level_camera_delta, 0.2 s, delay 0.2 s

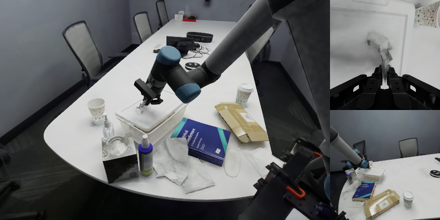R -69 458 697, -32 88 36, -72 -47 51, 7. Camera 619, 2 59 81, 100 -3 0

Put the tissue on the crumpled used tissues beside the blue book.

R500508499499500500493
